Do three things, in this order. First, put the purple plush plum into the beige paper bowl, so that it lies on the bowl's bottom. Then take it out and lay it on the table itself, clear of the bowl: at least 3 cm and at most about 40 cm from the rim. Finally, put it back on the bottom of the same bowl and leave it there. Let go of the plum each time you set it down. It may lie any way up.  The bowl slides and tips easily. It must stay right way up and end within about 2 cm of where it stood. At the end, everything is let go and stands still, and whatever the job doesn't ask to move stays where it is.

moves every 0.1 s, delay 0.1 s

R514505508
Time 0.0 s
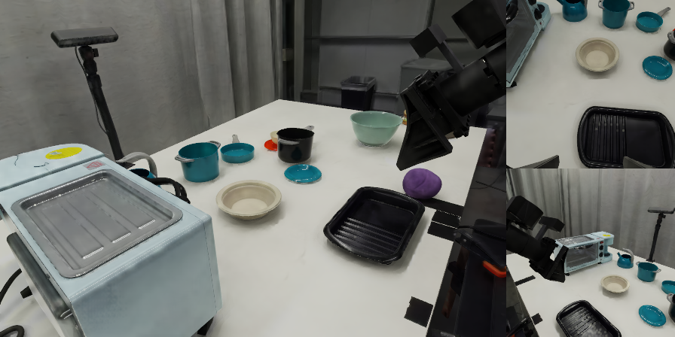C527 R558556366437566541555502583073

R527510515500499498500
R543519525500497496500
R550531528499495493500
R550545531496492490500
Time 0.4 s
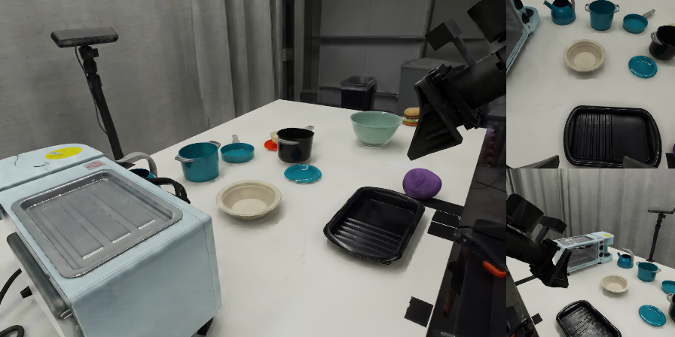C527 R569557376439565545560500580073

R547552530493490489500
R545552530493488490500
R545551529493488491500
R544541534498488493500
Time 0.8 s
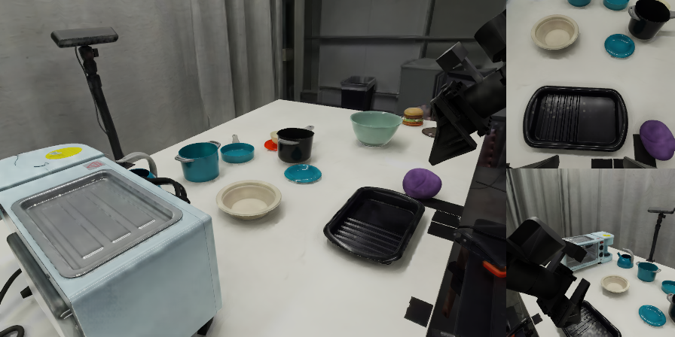C527 R586568390444572541558499581073

R542533539501488495500
R539533541502489496500
R537531544503489497500
R531527538503490497500
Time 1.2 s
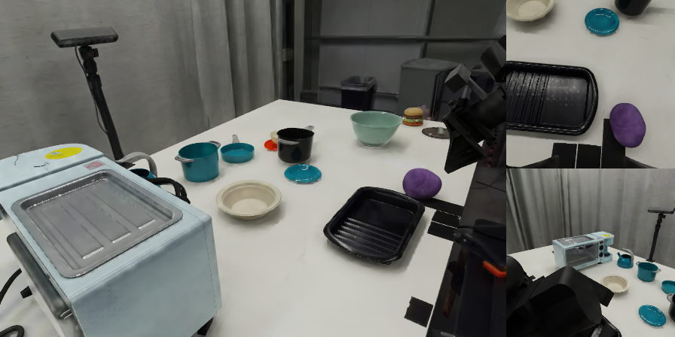C527 R602579404446576538555497584073

R526526531503491497500
R518520521502493498500
R513517515501494499500
R507511509501496500500
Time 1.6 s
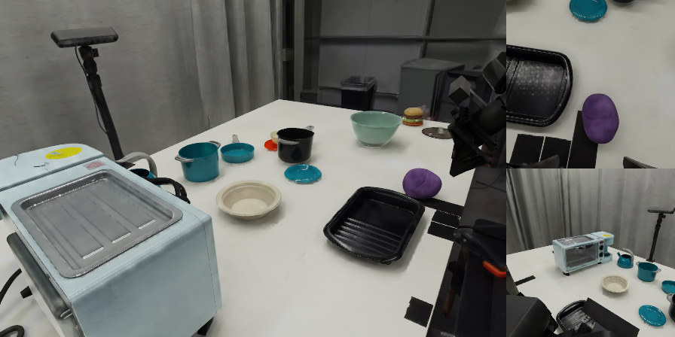C527 R609586412447577536551494586073

R503507505501496500500
R501506502
R501506501
R501506501
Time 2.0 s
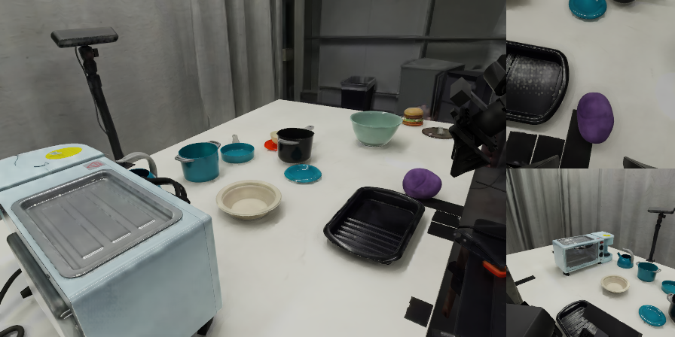C527 R610586413446576536548493587073

R501506501
R501505501
R501503501
hold
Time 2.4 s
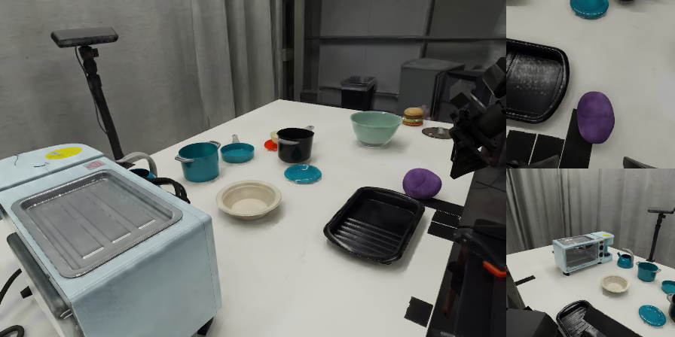C527 R610587413446576535548493588073

hold
hold
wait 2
R485522505497500500500
R469543511496500499500
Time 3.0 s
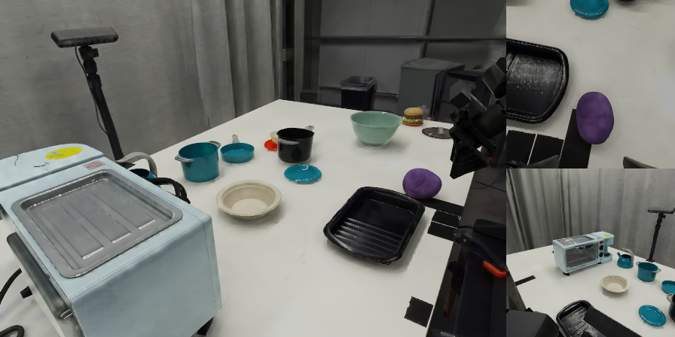C527 R610588415445575536547492588073

R466551510494501499500
R469550498491502499500
R481540494492503498500
R486532496494504498500
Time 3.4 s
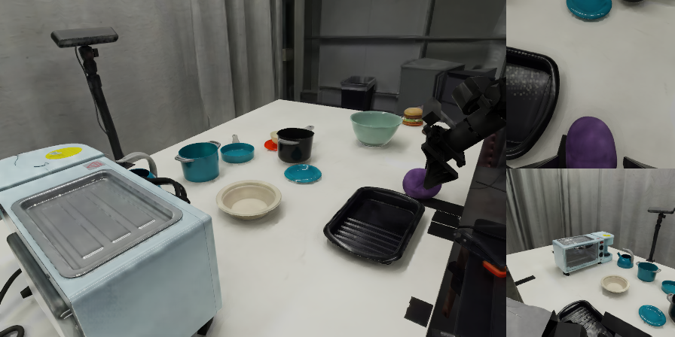C527 R600600422444575535546492589073

R489525494495503498500
R492522491494502498500
R495518489495502498460
R496515490496502498460
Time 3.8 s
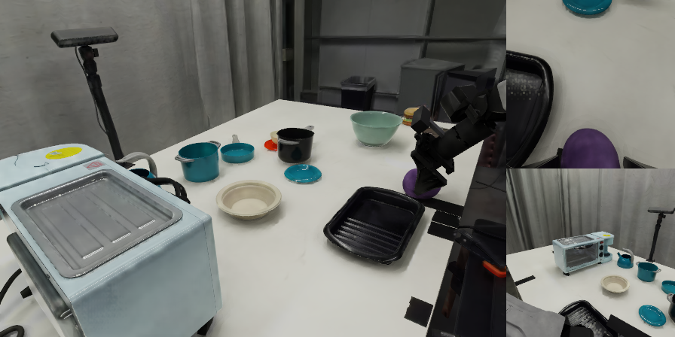C527 R598604423445576535547493588059

R497509490496502498475
R497508489496501498484
R497487491499501499484
R497466494501501500484
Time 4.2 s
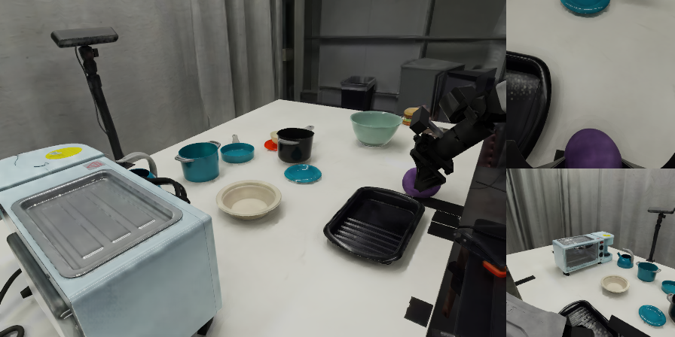C527 R598604423445576535547494588051

R496454495
R494444500505501501490
R490450501505501501490
R486460498504501501490
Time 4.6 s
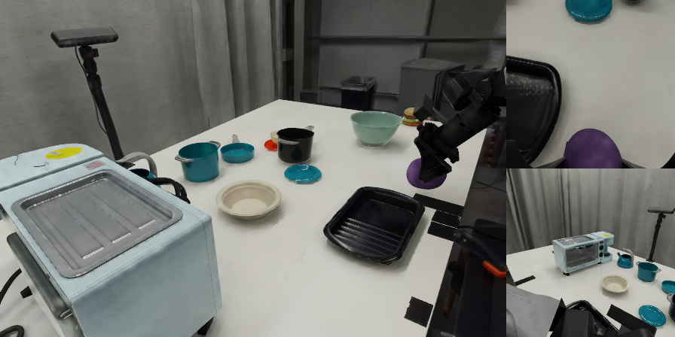C527 R598593422445577534547495588051

R487476496
R491485495
R496488496
R497488497
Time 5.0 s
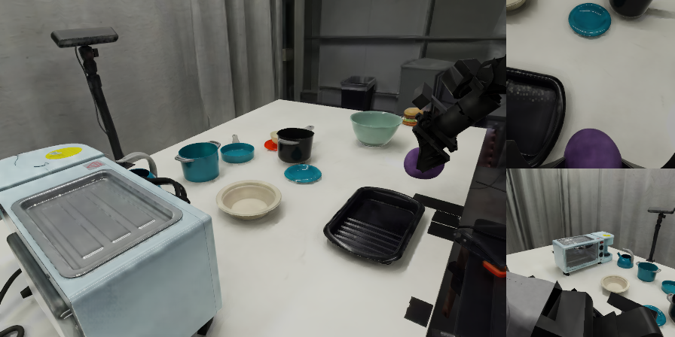C527 R595590421445576534547495588051

R497488497
R497488497
R497489497
R497493498
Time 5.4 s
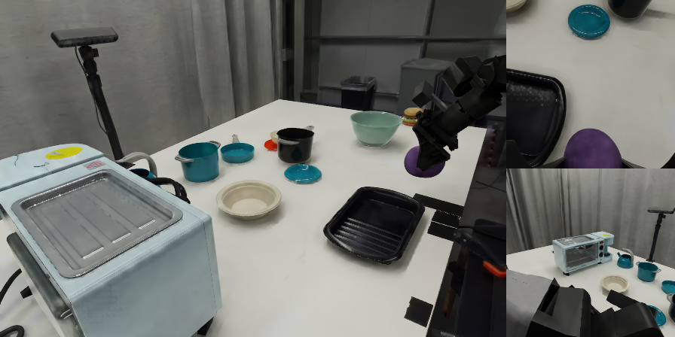C527 R595587421445576536548493588051

R499498499
hold
hold
hold
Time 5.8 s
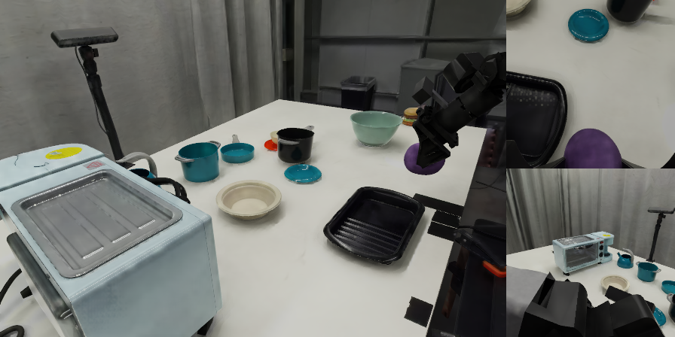C527 R595586421445576536548493587051

hold
R482499501500500501490
R464496502501500503490
R440500501500501505490
R427507500498502506490
R423512497495504507490
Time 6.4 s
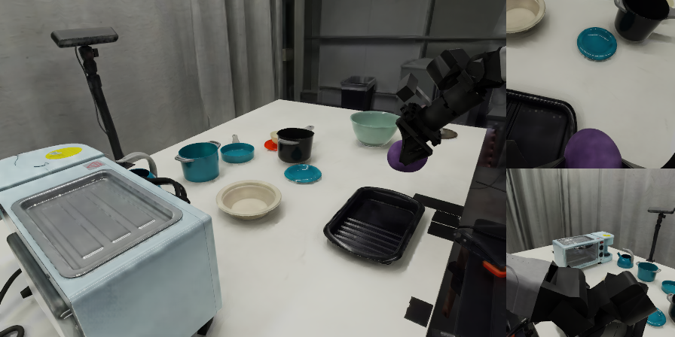C527 R577583421441571538546491588051

R424516495494506506490
R425514496495507506490
R424511499497508507490
R424512500497508507490
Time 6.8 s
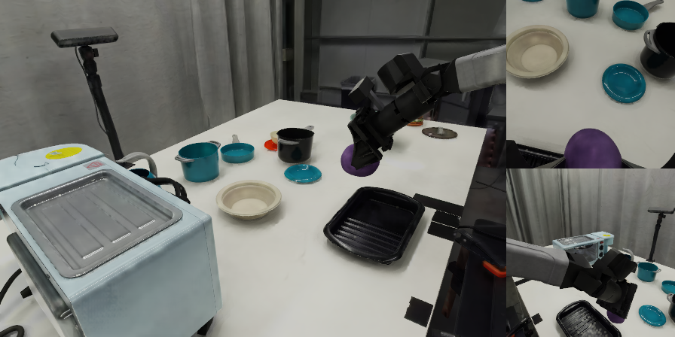C527 R549583418435566538546495588051

R425516499497508505490
R425519500497507504490
R425521500497507504490
R431518501498506503490
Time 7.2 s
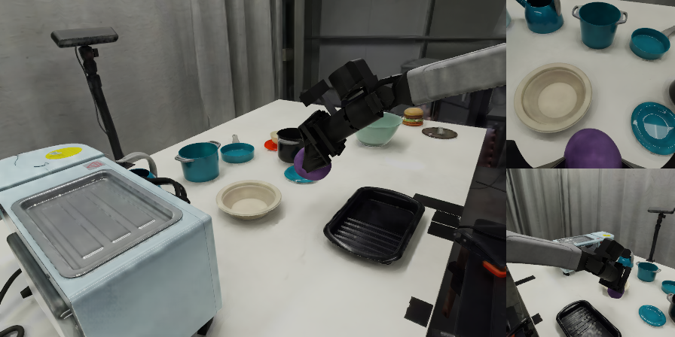C527 R521584416431561539548499587051

R437515500498506502490
R452511502499505501490
R463509503500504501490
R481512505499504500490
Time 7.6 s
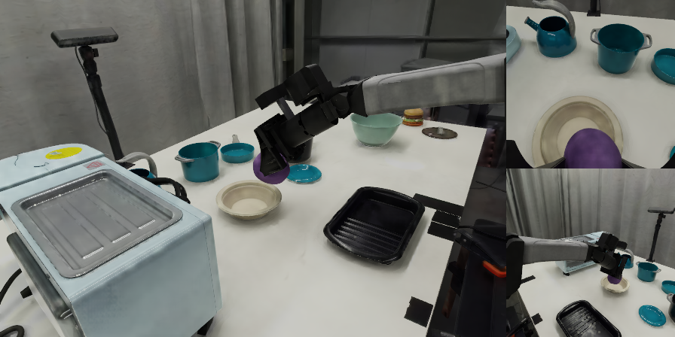C527 R501582414429557541550500586051

R493517506499503499490
R500521506498503497490
R501523505498502497490
R500522504498501497490
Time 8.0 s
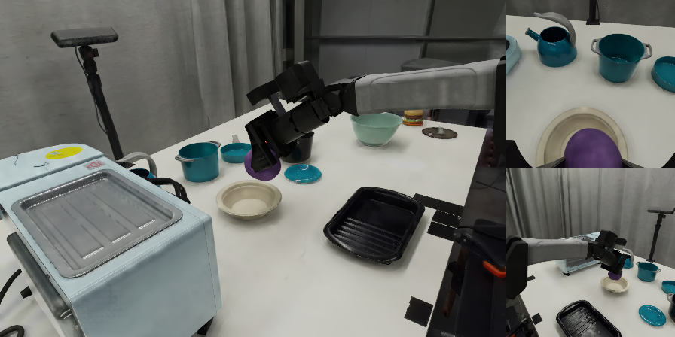C527 R499581415430556543552500585051

R500522503498501497490
R500519503498500498490
R501512502
R501503502
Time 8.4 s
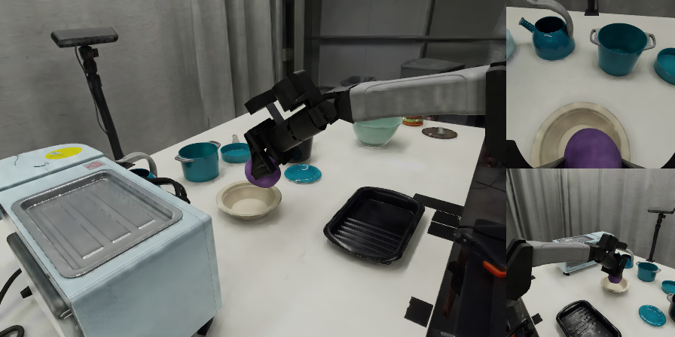C527 R499587415431559542553500585051

R501499502
hold
hold
R488509501
R475517501499499499490
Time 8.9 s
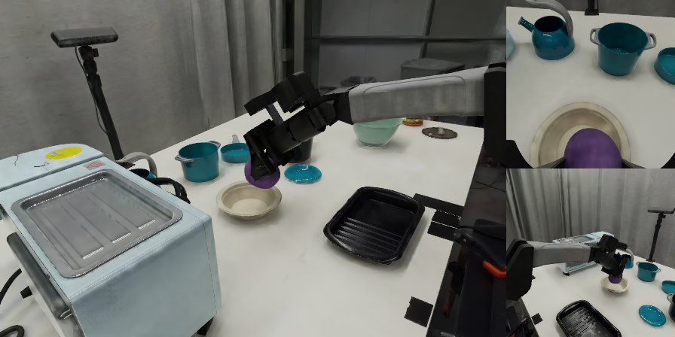C527 R498586416431558543553500585051

R473527503500498499490
R475535498500497500490
R485539493499497499490
R493538492498497498490
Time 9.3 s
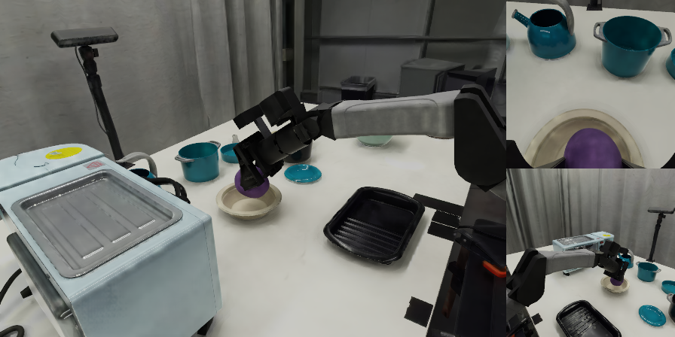C527 R491597418430558542551500586051

R499530492498498497490
R502529492498499496490
R502525492498499496524
R502522492498499497524
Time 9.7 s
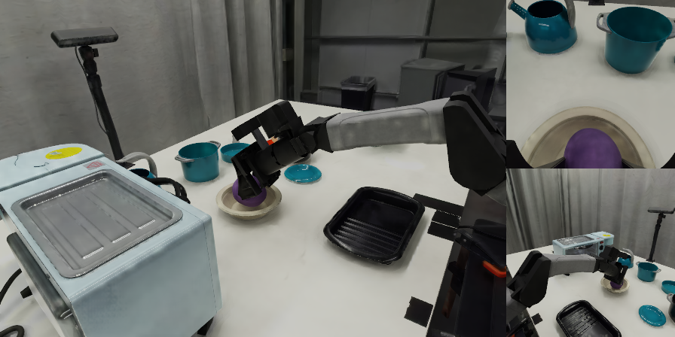C527 R491601418430558542551500586055

R501512493499498498519
R502504492
R502481493500499500500
R502460493502499502500
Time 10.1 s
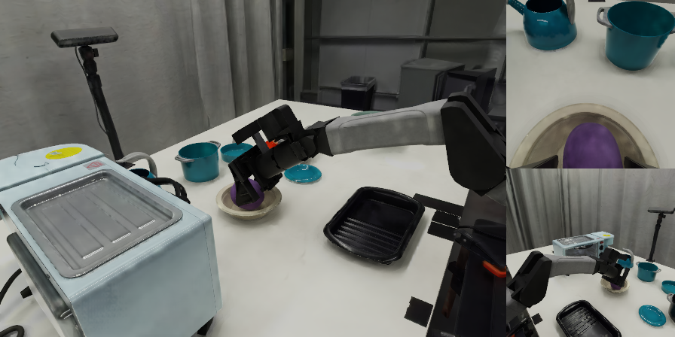C527 R491603417431559541551500586075

R511455489502499502500
R520450485503499503500
R526452482503499504500
R529461483503499503500
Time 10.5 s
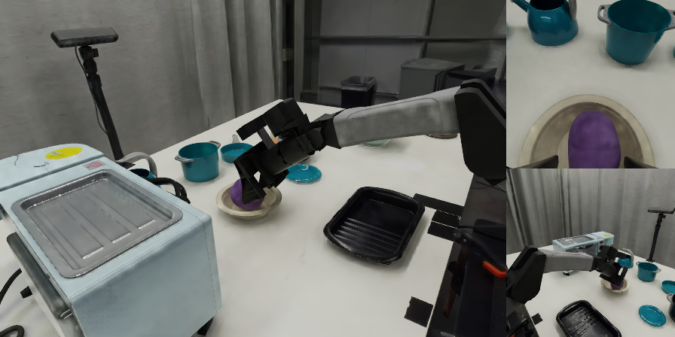C527 R497596414431559541551500586075

R524477485
R518490487500499499500
R510496490
R506497492
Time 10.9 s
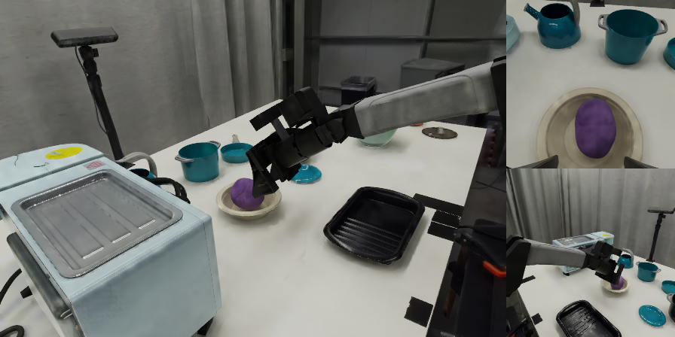C527 R502594410431560541551500586075

R504491495
R504487497
R504485497
R503484497
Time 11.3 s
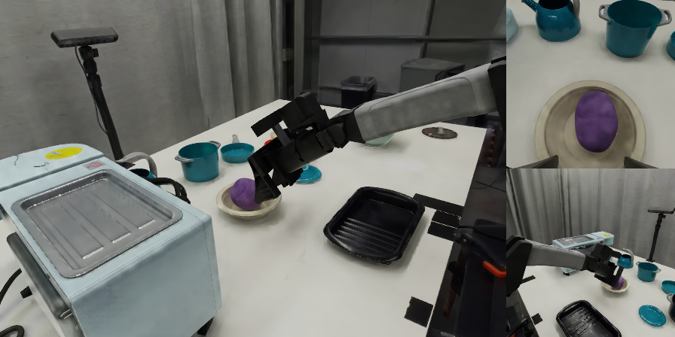C527 R502596409431560541551500586075

R503484497
R502485499
R502489499
R502496499
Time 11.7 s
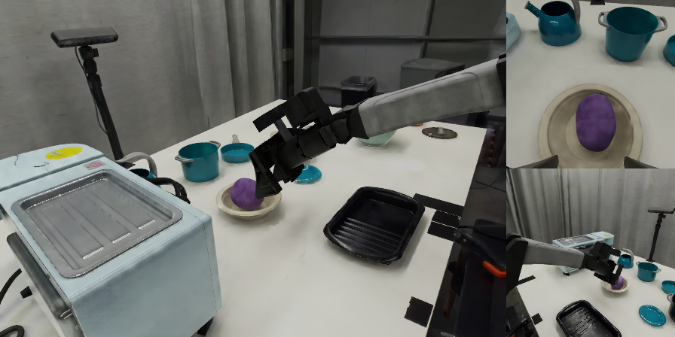C527 R503591409430558542551500586075

R501502499
R500505500
R500504500
R500504500
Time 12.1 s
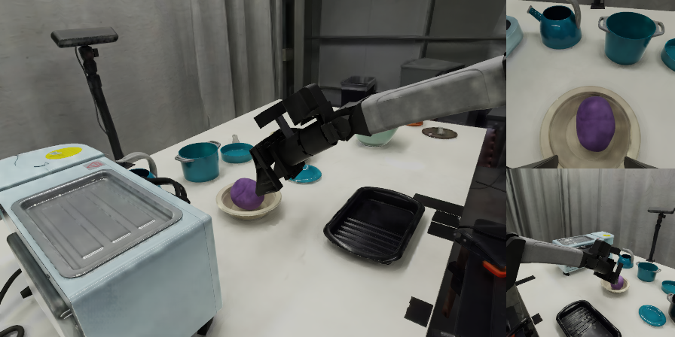C527 R503591409430558542551500586075

R500504500
R500504499
R500504499
R500503500
R500504500
R500503499
R484515508501507501500
R469527516503515503500
R464534522502514502500
R470538519499510499500
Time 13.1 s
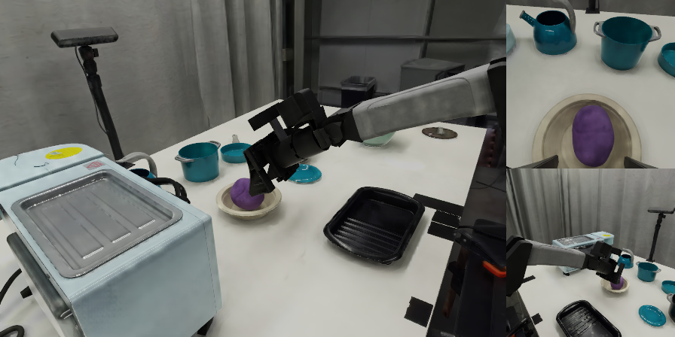C527 R496596413432555548556498583075

R478526518499507500500
R481513520501505502500
R485504516501504503500
R488502513501504503500
